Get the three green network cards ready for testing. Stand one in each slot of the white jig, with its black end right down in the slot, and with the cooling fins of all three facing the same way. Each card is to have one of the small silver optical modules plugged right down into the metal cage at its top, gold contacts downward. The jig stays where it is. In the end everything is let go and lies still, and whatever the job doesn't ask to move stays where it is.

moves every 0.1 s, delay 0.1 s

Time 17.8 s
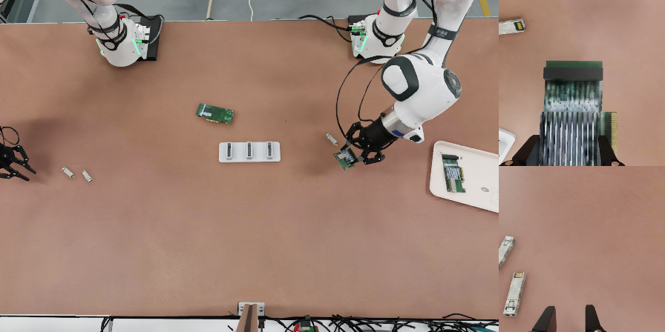C570 R302747328557571459441500419027e332618412 L571730338458589485551510414049e617596435

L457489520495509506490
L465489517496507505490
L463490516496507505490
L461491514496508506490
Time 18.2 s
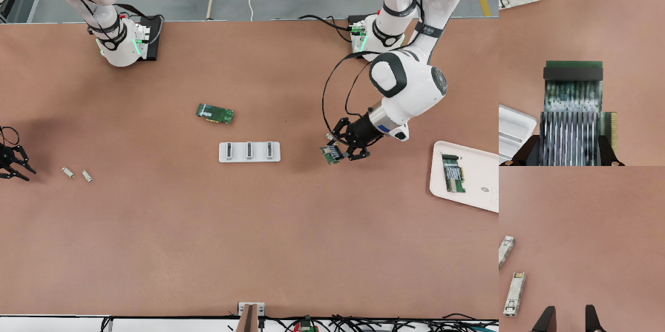C570 R302747328557571459441500419027e332618412 L560728341452586485544510411049e615596435

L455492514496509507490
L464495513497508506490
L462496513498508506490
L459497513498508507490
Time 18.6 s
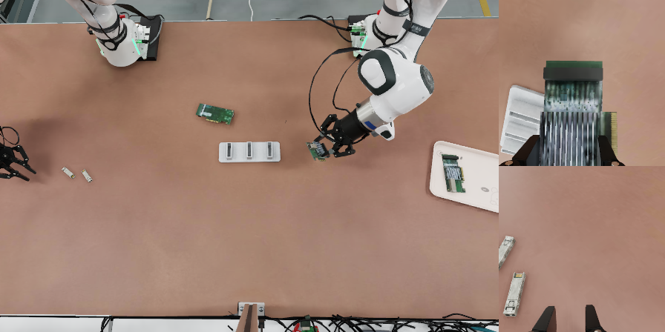C570 R302747328557571459441500419027e332618412 L549726343446583486538509408049e613596435

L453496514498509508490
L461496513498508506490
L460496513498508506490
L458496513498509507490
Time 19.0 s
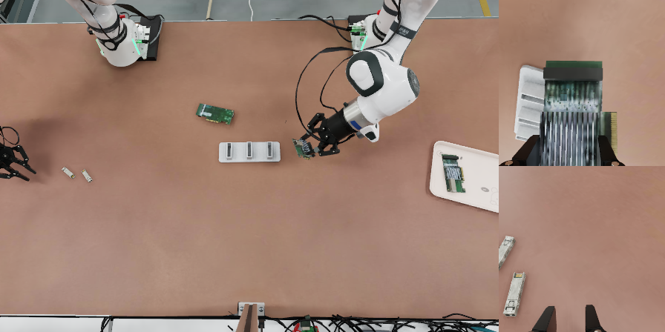C570 R302747328557571459441500419027e332618412 L537726345440579488531509405049e611598432

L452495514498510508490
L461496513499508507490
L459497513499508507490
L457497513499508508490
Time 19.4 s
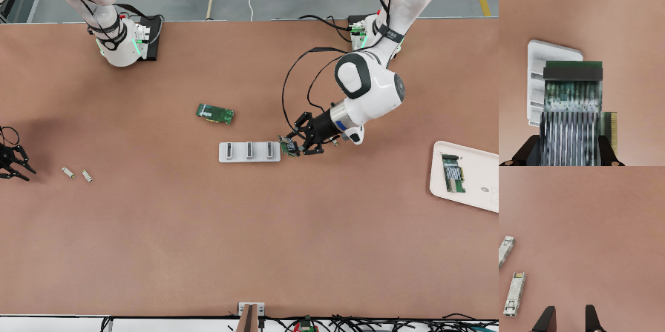C570 R302747328557571459441500419027e332618412 L525726346435575491524509403049e608600429

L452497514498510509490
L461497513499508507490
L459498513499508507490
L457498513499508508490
